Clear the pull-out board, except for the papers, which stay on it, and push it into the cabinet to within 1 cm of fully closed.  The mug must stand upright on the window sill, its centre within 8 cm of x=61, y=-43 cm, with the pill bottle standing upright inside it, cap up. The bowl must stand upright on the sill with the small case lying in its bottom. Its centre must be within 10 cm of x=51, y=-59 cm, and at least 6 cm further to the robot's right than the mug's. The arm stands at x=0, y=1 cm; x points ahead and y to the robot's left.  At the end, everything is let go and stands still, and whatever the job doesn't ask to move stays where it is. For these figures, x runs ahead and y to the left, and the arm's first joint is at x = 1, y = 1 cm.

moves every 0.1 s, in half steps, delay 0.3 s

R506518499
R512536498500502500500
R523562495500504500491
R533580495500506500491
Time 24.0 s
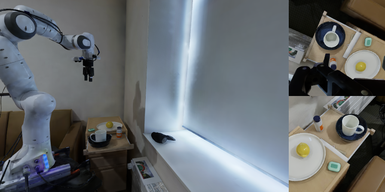C508 R388515524496600504433494574089e350454409

R540590492502506498493
R544594491502506498494
R544594491502504498494
R544592489502504498495
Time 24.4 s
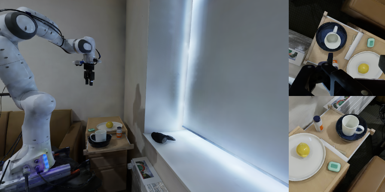C508 R390525524496600503435495576080e351454410

R544590489500504498494
R544590489500504498494
R544590491
R544592491502502498494
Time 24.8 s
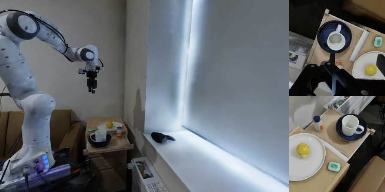C508 R396539523496600504438494578072e352454412

R546592491501502496494
R546590489501502496495
R546590489501502496494
R546590489500502498494
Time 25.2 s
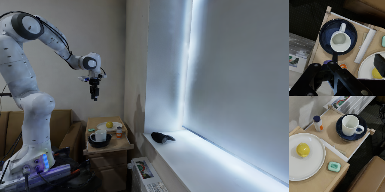C508 R400553522495600504441494580061e354453415

R546590489
R546592491500502498494
R546594493501502496494
R544594493501502496495
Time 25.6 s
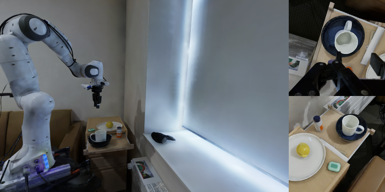C508 R405567521496600504443494582055e358453421

R539596494
R535596493500502498500
R533596495
R527568496
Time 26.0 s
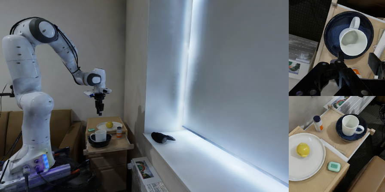C508 R410581520496600505445494583048e364453428

R523562497
R518554501
R516550500
R516548498
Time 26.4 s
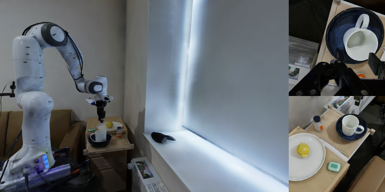C508 R413593519496600505446494584048e371455435

R515542496
R515534496
R515528496
R514522498
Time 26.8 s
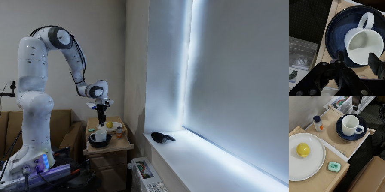C508 R413600520496600505446494584048e375457440

R512520498
R512520498
R512518498
R512514498
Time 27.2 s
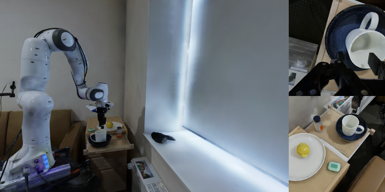C508 R413604520496600505446494584048e377458443

R512508498
R512502498
R512500498
R512498500
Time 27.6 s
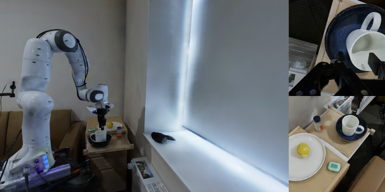C508 R413606520496600505445494583048e378459444

R512498498
R512498498
R512498498
R512498498
R512498498
R510500500
R506500499
hold
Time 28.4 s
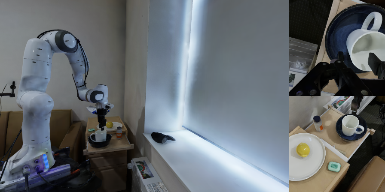C508 R414606520496600505445494583048e379459445

hold
hold
R500518502
R499536504
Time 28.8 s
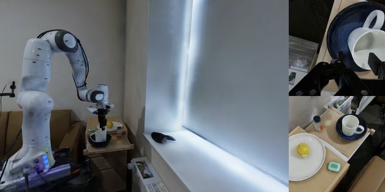C508 R415606520497600505445494583048e379459445

R497562506
R497580508
R497580508
R496572510
R498554514
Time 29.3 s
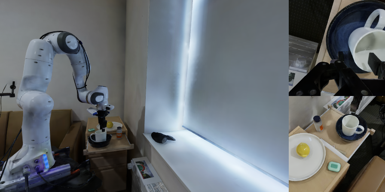C508 R415612520498600505445494583048e382461448

R498538516
R498522514498502500460
R496510512498502500460
R496504510498502498460
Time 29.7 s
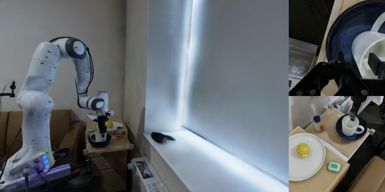C508 R415621519497600505445494583048e387465454

R496500510500502498464
R497500508500502500473
R497500506500500500482
R497500504500502500492
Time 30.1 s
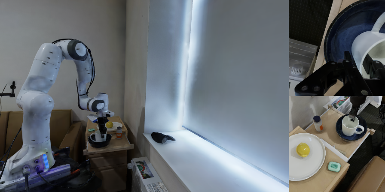C508 R415623520497600505445495583018e388466456

R496502501498502500495
R496502501498502500495
R496502501498502500495
R498502502
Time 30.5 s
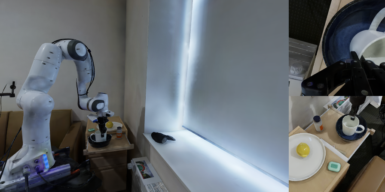C508 R415622521497600505445494583006e388466456

R496502501
R496502501
R496502501
R496484501
R496464501
R496424501
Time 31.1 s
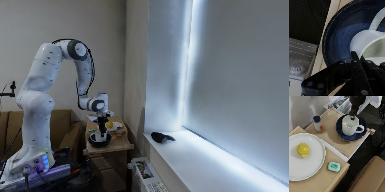C508 R415622521498600505446495584006e386465455

R496386499
R496352501
R492332499
R488346496
R485368492
R485412490
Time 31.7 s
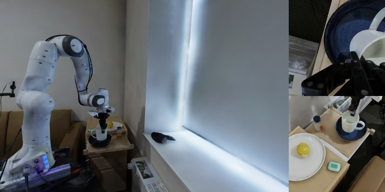C508 R416609522499600504446496584006e381461448

R485448490501496504495
R483472489501496506495
R483484489501496506495
R485486492501496506495
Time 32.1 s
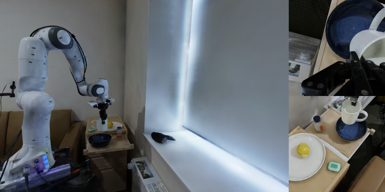C508 R416595522500600504447496585006e374456439

R487484494501496504495
R488482496501496504495
R488482496501496504495
R488482496501496504495
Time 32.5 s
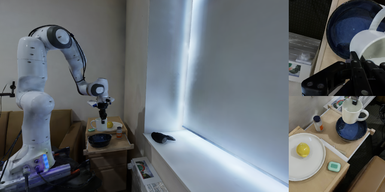C508 R416595522499600504447496585006e373456438

R488482496501496504495
R488482496501496504495
R491482495
R495484495
R499488496
R499494496
